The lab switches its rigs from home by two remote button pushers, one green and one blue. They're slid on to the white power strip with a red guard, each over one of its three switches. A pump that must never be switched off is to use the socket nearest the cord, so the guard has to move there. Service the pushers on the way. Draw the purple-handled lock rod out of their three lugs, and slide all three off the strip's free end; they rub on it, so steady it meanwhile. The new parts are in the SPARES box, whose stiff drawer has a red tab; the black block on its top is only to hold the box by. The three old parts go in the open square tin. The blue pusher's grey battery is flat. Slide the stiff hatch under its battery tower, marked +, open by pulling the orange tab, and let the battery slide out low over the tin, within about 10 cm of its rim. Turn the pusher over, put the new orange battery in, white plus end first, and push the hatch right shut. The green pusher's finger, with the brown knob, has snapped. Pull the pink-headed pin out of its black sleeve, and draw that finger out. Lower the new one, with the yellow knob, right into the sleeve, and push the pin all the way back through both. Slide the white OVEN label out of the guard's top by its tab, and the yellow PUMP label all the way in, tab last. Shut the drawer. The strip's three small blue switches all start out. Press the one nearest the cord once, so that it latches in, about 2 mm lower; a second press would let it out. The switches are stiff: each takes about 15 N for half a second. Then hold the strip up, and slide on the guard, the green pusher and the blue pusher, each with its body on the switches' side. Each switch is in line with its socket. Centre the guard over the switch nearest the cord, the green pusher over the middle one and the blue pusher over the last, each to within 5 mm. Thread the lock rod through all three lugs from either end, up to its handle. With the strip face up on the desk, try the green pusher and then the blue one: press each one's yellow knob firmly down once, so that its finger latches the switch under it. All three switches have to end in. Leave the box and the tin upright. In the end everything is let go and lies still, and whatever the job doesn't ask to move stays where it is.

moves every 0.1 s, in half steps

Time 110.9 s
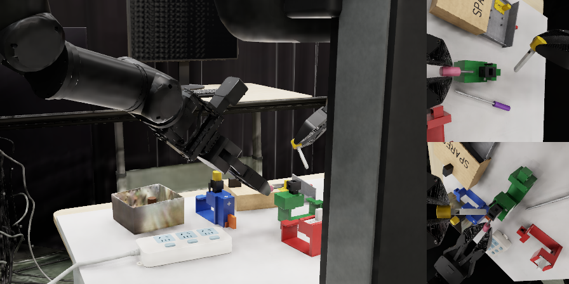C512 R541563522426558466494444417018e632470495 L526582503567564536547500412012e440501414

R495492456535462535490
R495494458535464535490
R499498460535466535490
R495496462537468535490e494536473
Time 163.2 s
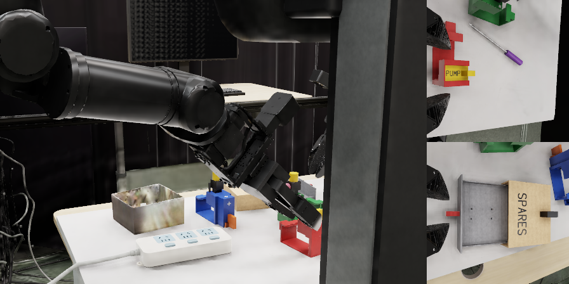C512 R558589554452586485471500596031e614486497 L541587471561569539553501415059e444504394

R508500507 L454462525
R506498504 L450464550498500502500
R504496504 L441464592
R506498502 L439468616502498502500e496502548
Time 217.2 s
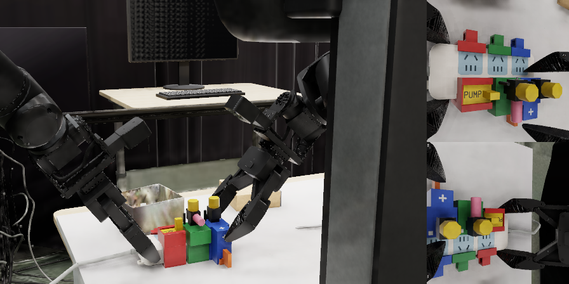C512 R498591465440577476461499592079e612503466 L473599465554581523539500408069e418482395

R504502500
hold
hold
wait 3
R506496502
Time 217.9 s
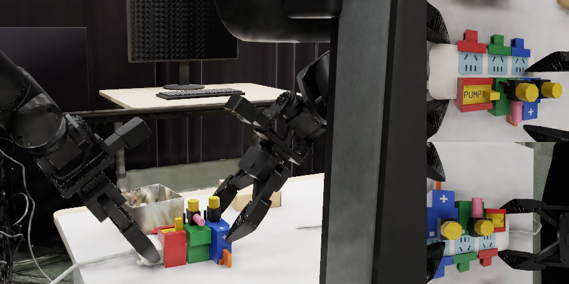C512 R498591465441577475461499592080e613502466 L473599465554581523539500408069e418482395

R510490505
R523478512
R535468515
R558470524500504496500
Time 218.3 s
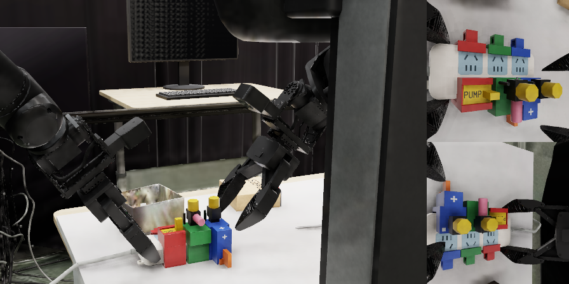C512 R504586468441577476461499592080e618499468 L473599465554581523539500408069e418482395

R576476532501506492500
R597492543501508486500
R608502552503510484500
R618510555503512482460
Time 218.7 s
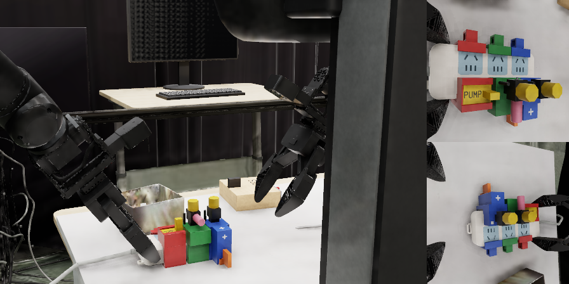C512 R524584477448583480466501594077e630490470 L473599465554581523539500408069e418482395

R620512557503514482460
R620514559505514482460e550448498
R620514559505514482477e544448497
R620512553503514482490
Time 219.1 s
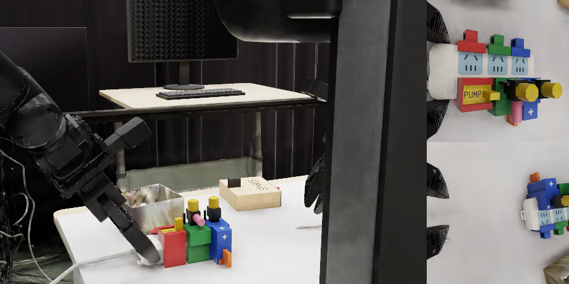C512 R547587489457589487476502597035e640479470 L473599465554581523539500408069e418482395

R624512558505514482500
R622514557505514482500
R620516555505514482500
R597512545505510486500
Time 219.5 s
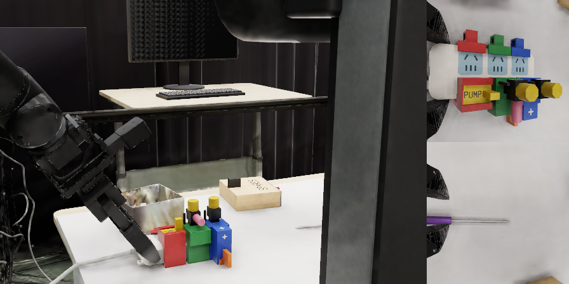C512 R570589500466594494485501599033e646468473 L473599465554581523539500408069e418482395

R577510536503508488500
R545506519503506492500
R523504512
R508502501
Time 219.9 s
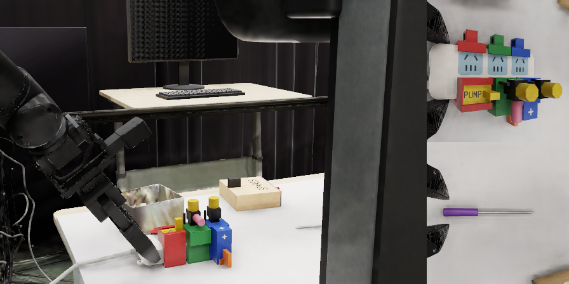C512 R578590504470595497488500599033e647465474 L473599465554581523539500408069e418482395

R506500502
R504500500
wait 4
R500506502
R498510502
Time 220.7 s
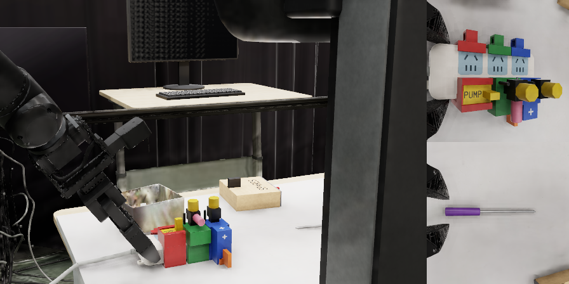C512 R579590504470595497489499599033e647465474 L473599465554581523539500408069e418482395

R494520500
R492528497
R490532497
R488534499
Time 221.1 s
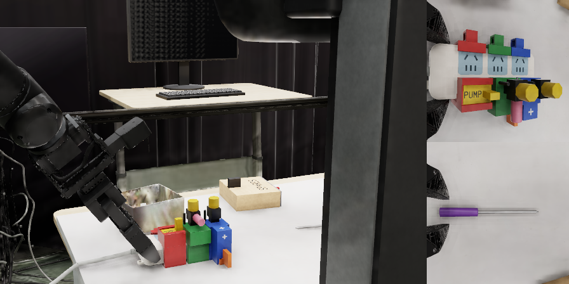C512 R577596504470595497489499599033e645470472 L473599465554581523539500408069e418482395

R490526499
R492518499
R496510502
R496506500
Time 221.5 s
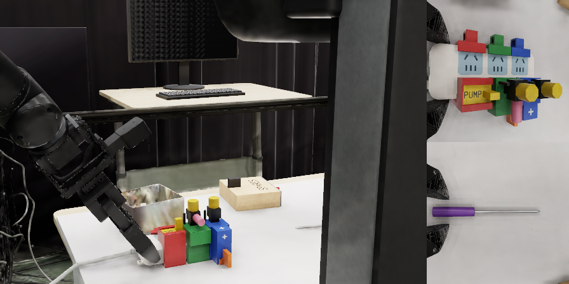C512 R576599504470595497489499599033e643474471 L473599465554581523539500408069e418482395

R498502500498500500467
R498502500498500500467
R500500502500500500477
R500500500500500500488
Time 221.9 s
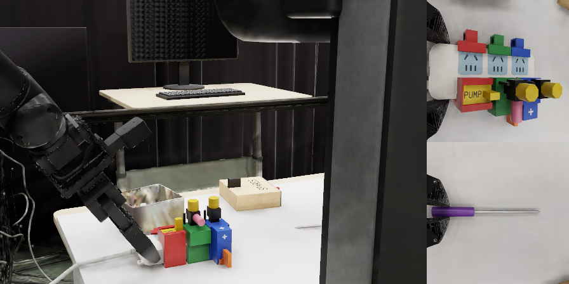C512 R576599504470595497489500599013e643474471 L473599465554581523539500408069e418482395

R500500498500500500488
R500502498500500500488
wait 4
R500494500
R498488500
R480480500500496500490
R462476501500492502490
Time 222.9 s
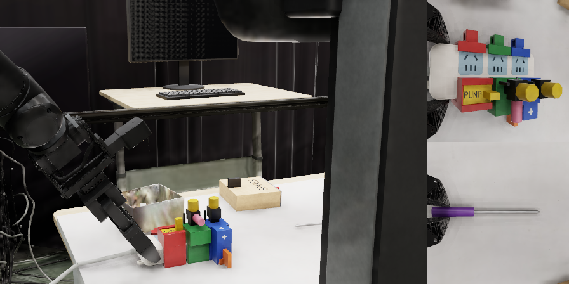C512 R574597503471596496487500599013e642475472 L473599465554581523539500408069e418482395

R424478502500486504490
R398482502500482504490
R369486502500478506490
R361492504502476506490
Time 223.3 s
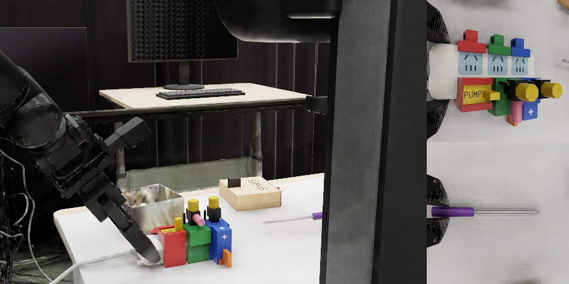C512 R554595503470595491474501596014e634484474 L473599465554581523539500408069e418482395

R369494502502478506490
R384496501500480504490
R414500501500486502490
R436500501500492502490
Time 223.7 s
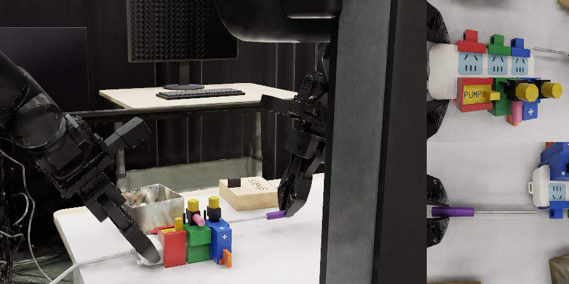C512 R533595502469594487462500593014e621493479 L473599465554581523539500408069e418482395

R468502500
R484500501
hold
hold
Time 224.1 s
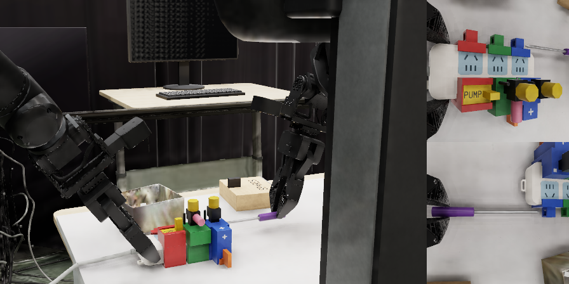C512 R530595502469594487461500592014e618495479 L473599465554581523539500408069e418482395

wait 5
R498500500
hold
R498502500
R496504500
R494502498
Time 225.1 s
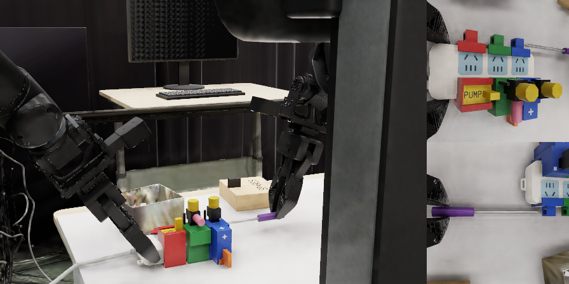C512 R529595502469594487462500592014e618495479 L473599465554581523539500408069e418482395

R492502497500498502490
R492502497
R492500497
R490500497
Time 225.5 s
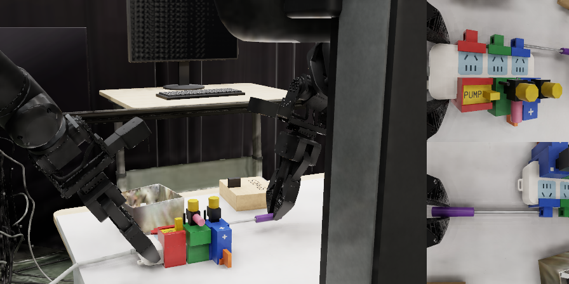C512 R528596501469594486461500592014e617496479 L473599465554581523539500408069e418482395

R490500497
R492500497
R496500498
hold
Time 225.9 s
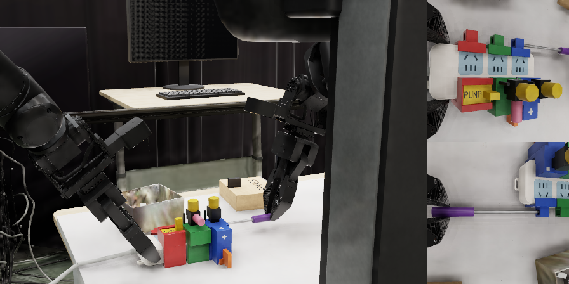C512 R527596501469594486461500592014e616496479 L473599465554581523539500408069e418482395

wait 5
R498500500
R496500500
R490500497
R488500495
R485500493500500502490
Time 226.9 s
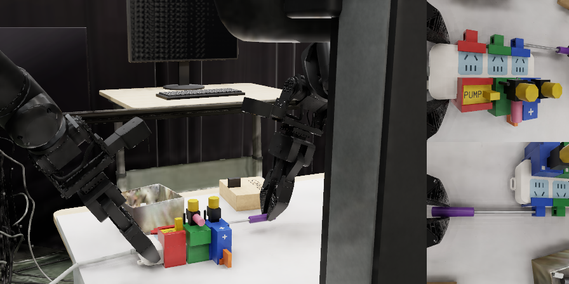C512 R525596500468594487461500592014e614497479 L473599465554581523539500408069e418482395

R481500493
R479502490
R477500490
R479500492
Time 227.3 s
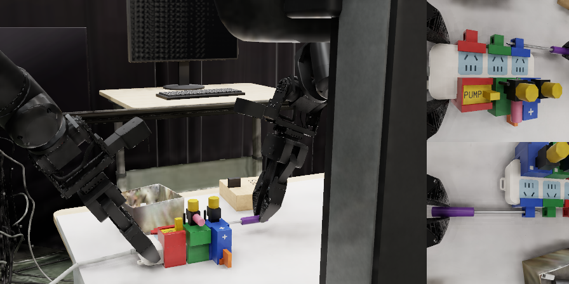C512 R520596498468594486461500592014e612499479 L473599465554581523539500408069e418482395

R477500492
R477500490
R477500490
R479500490
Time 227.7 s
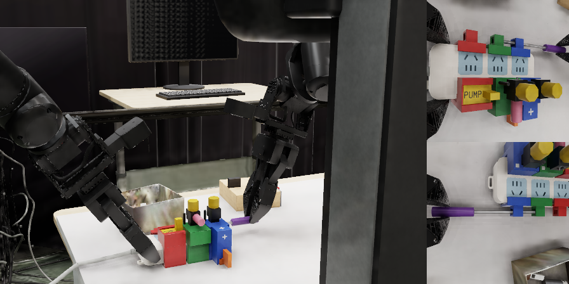C512 R516596496468594487461500592014e608501478 L473599465554581523539500408069e418482395

R479500490
R479500490
R479500490
R479500490
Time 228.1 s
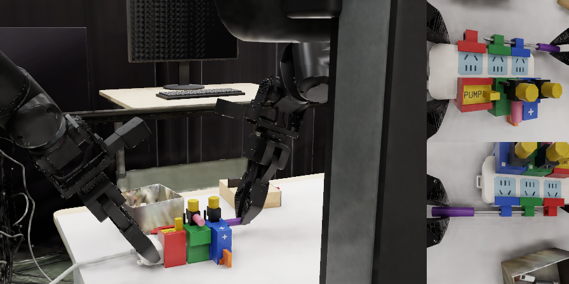C512 R511596494468594487461500592014e604502478 L473599465554581523539500408069e418482395

R477500490
R477500490
R479500490
R481500491
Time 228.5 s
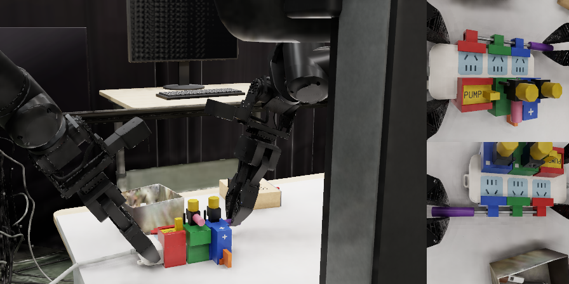C512 R507596492468594487461500592014e601503478 L473599465554581523539500408069e418482395

R483500493
R485500493
R486500495
R490500495
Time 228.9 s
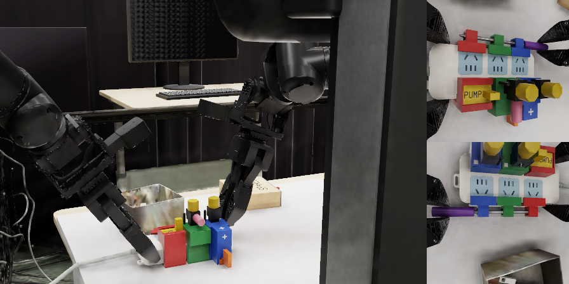C512 R503595491468594487461500592014e598504477 L473599465554581523539500408069e418482395

R494500498
R496502498
hold
hold
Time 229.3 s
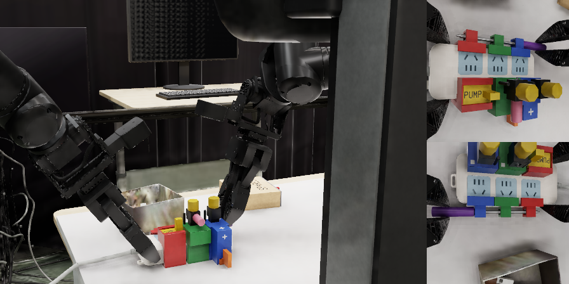C512 R503596491468594486461500592014e597504477 L473599465554581523539500408069e418482395

hold
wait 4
R500500500500500500518 L500500500500500498524
R500500500500500500518 L500500500500500498524
R500500500500500500515 L502500500500500500522
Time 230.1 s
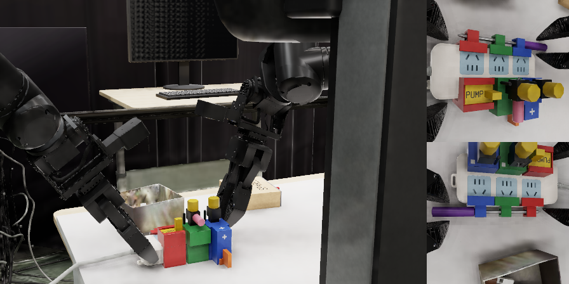C512 R503596491468594486461500592026e597504477 L473600464554581523539500408086e418482395

R500500500500500500506 L504500500500500500511
hold
hold
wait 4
R502492502 L496492500
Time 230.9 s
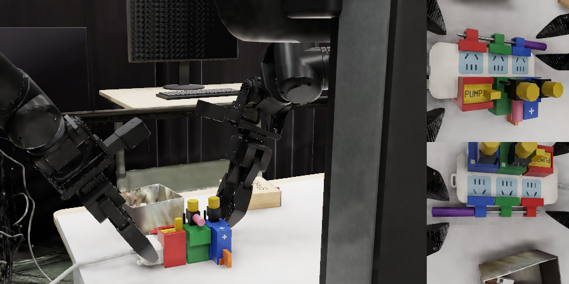C512 R503596491468594486461500592030e598504478 L473599464554581523539499408093e418482394

R504484502 L492486497
R516468503500500502500 L482468495
R526456504498500504500 L474452494
R552452496495500512540 L476428496500500504500
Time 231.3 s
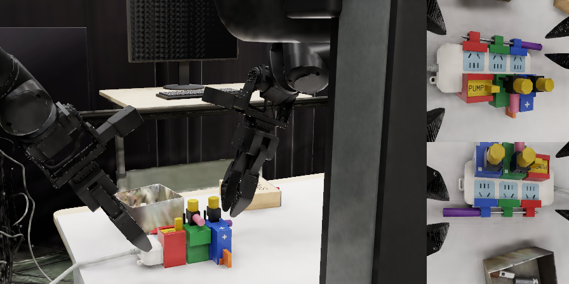C512 R506588491465593486460499592034e605501478 L470593462554581522539499408093e415477392

R573452489493500519540 L480410498500500506500
R600462483488502525540 L513404509499502510500
R608466480486502529536 L539412513495502516500
R598480483488502521524 L583428522495504516460
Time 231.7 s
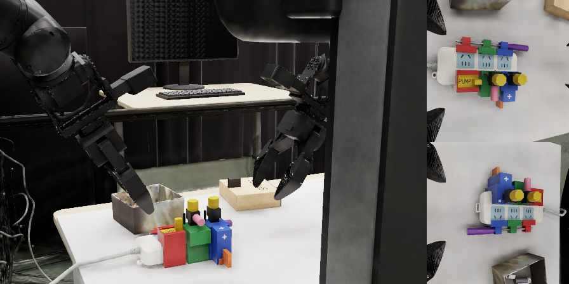C512 R521580488449583479460499592078e627491473 L471578462547586519540498408093e411469389

R575488490491502513514 L600448528497504518460
R541494493495502508505 L598466526497504514460
R522502500 L581476520497502508460e541568547
R506500496 L545486513500502504460e528542524
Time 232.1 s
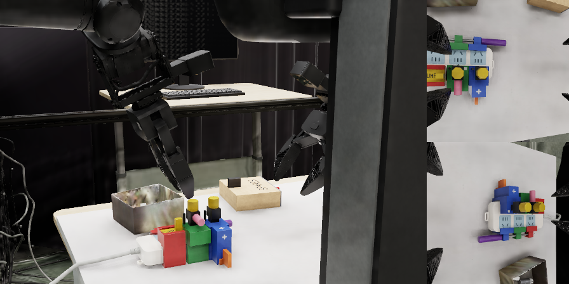C512 R531579487444579476461500592093e636484472 L488571466536592515538500408039e417481400

L528490506500500500460
L506498502500500500468
L504498502502500498483
hold
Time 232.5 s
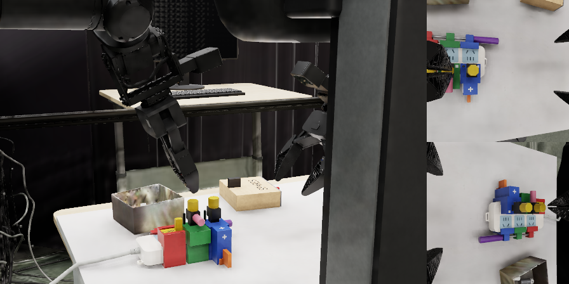C512 R531579487444579476461500592093e636483472 L491571466536592515538500408000e418483401

hold
hold
hold
hold
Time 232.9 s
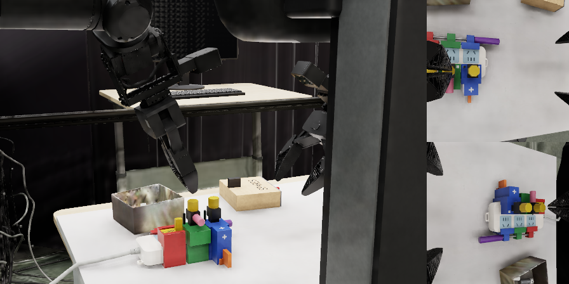C512 R531579486443579476461500592093e636483472 L491571466536592515538500408000e418483400

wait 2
L500502500
L500506502
L500512502
L500516500
L502518498
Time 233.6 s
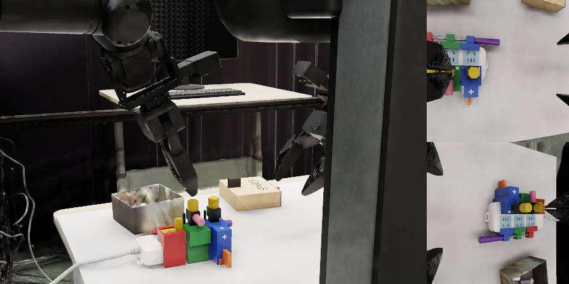C512 R531579486443579476461500592093e636483472 L490573467536592516539500408000e418483400

L500516498
L500512496
L498510496
L497512492
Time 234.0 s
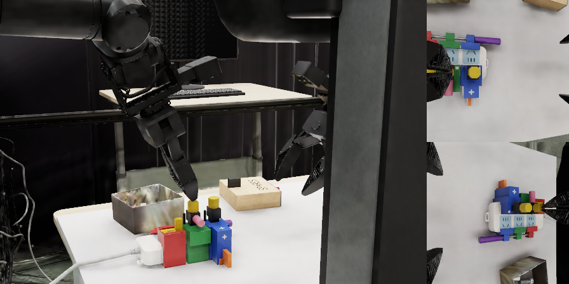C512 R531579486443579476461500592093e636483472 L491574467537592516538501408000e419484400

L495512490
L493514485
L491516481
L489518481
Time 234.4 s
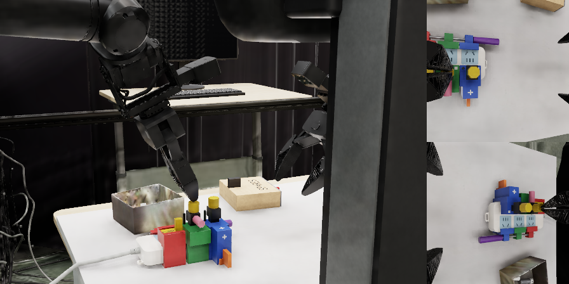C512 R531579486443579476461500592093e636483472 L491575467538591517538502408000e418483399

L490518479494500504500
L489516481494500504500
L489516481494498504500
L491514481494498502500
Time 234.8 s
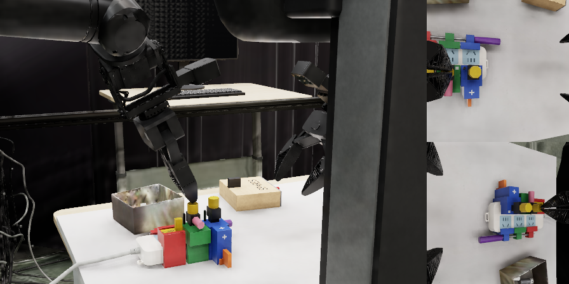C512 R531579486443579476461500592093e636483472 L490575467537591517538502408000e418483399

L491514481494498502500
L491514481494500502500
L491514481494500504500
L491514481494500504500
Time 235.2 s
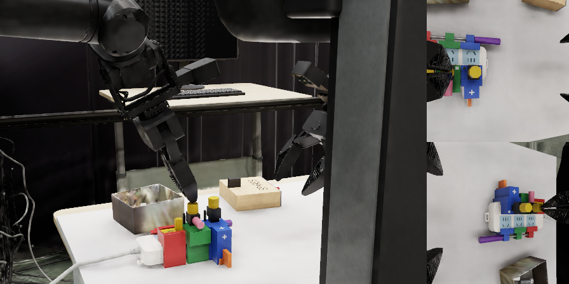C512 R531579486443579476461500592093e636483472 L490575467537591517538502408000e418483399

L491514481494500502500
L491514481494498502500
L491514481494498504500
L491514481494498504500
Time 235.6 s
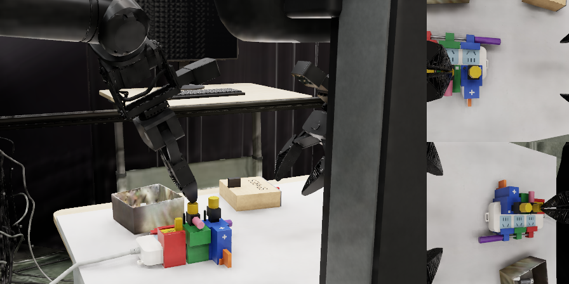C512 R531579486443579476461500592093e636483472 L490575467537591517538502408000e418483399

L491514481
L491514481
L491514481
L491514481
L491514481
L491514481
L491514481
L491514481
L491514481
L491514481
L491516481
L491516481
L491516481
L491518481
L491518481
L491516481
L491516481
L491518481
L491518481
L491516481
L489516481
L489518481
L489516481
L489516481
L489518481
L489518481
L489516481
L489516481
L489518481
L489516481
L489516481
L491512483494500502500
L493508487494500502500
L497498492494500504500
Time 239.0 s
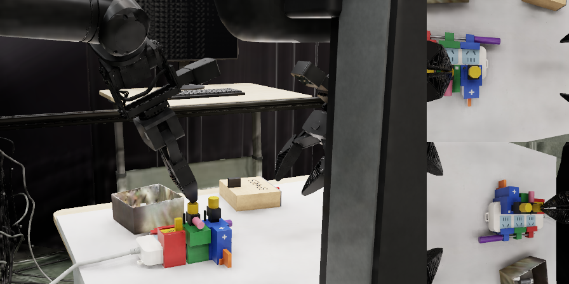C512 R531579486443579476461500592093e636483472 L490575467537592516538501408000e418483399

L500488496
L504480500
L504476506
L502482506
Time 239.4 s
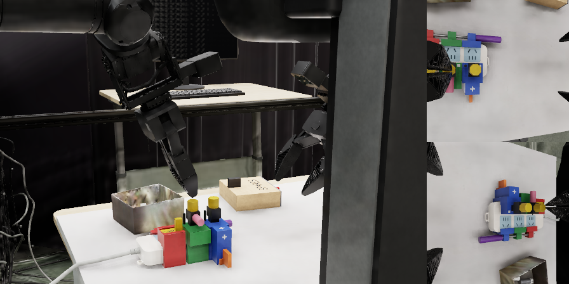C512 R531579486443579476461500592093e636483472 L490572466536592514538499408000e418483401

L502490506
L500496502
hold
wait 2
L506498504
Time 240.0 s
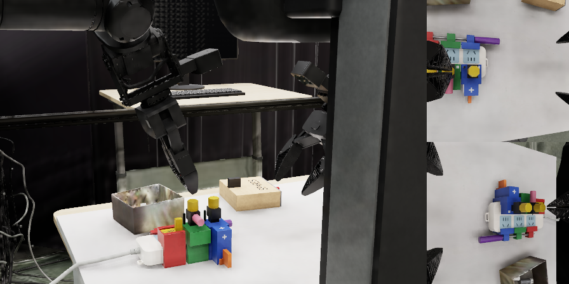C512 R531579486443579476461500592093e636483472 L490571467536592514538499408000e419484402

L512498505
L525500510
L535502515
L539506515
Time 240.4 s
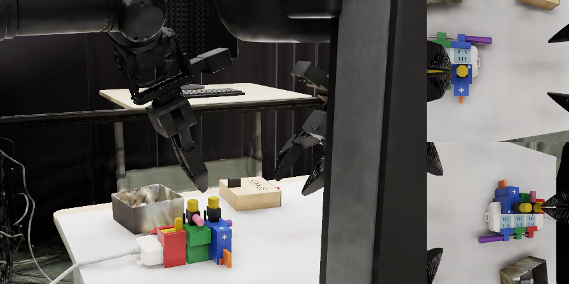C512 R531579486443579476461500592093e636483472 L496571469536592514538499408000e421487405

L535508515
L521514510
L510516507502498500500
L502516502
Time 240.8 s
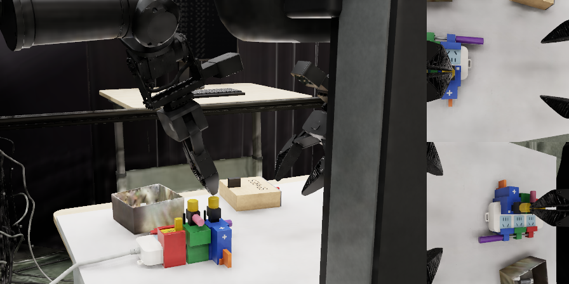C512 R531579486443579476461500592093e636483472 L499573471536592515539500408000e424490407

L502514496
L500512496
L498512494
L497512490
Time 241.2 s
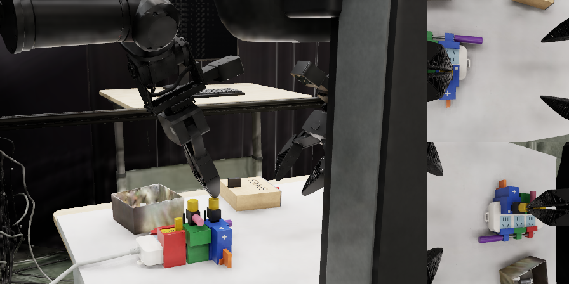C512 R531579486443579476461500592093e636483472 L500574471536592516539501408000e425490407

L493514485
L491516483
L489518481
L490518479
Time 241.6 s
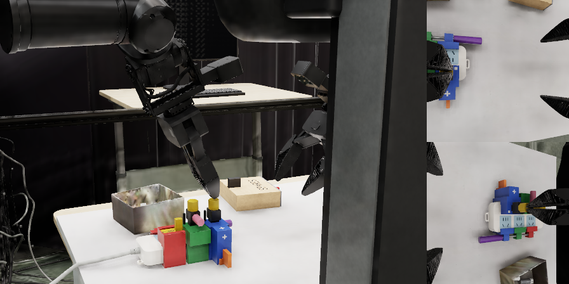C512 R531579486443579476461500592093e636483472 L500575471537591517538502408000e424490405

L490518479494500502500
L490518479494500502500
L490518479494498504500
L489516481494498504500
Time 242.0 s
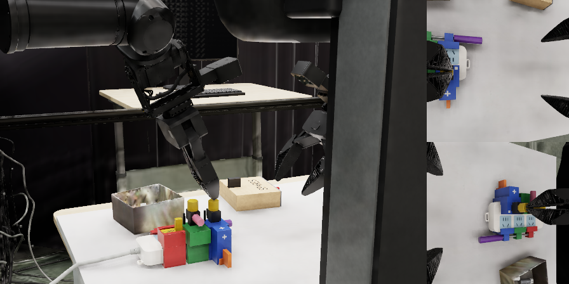C512 R531579486443579476461500592093e636483472 L500575471537591517538502408000e424490405

L491516481494498502500
L491516481494500502500
L489516481494500504500
L489516481494500504500
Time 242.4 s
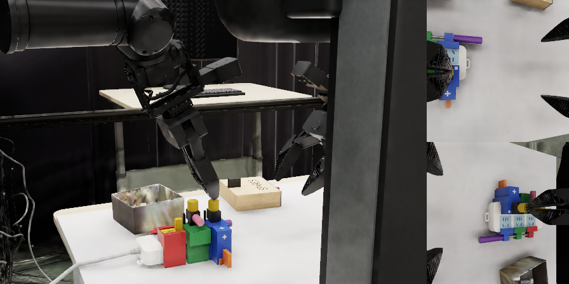C512 R531579486443579476461500592093e636483472 L500575471538591517538502408000e424490405

L491516481494498504500
L491516481494498504500
L489516481494498504500
L489516481
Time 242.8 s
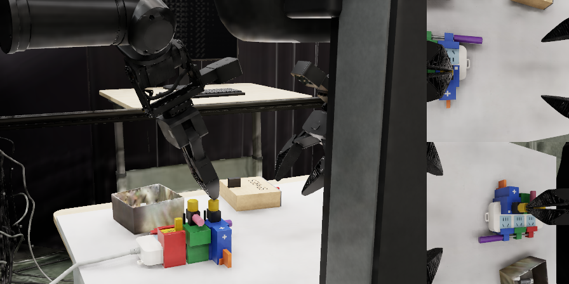C512 R531579486443579476461500592093e636483472 L500575471537591517538502408000e424490405

L489516481
L489516481
L489516481
L489516481
L491516481
L491516481
L489516481
L489516481
L489516481
L489516481
L491516481
L491518481
L489518481
L489518481
L491518481
L491518481
L489518481
L489518481
L491518481
L491518481
L489518481
L489518481
L489518481
L491518481
L489518481
L489518481
L491518481
L489518481
L489518481
L489518481
L489518481
L491514483
L493510485
L497498492
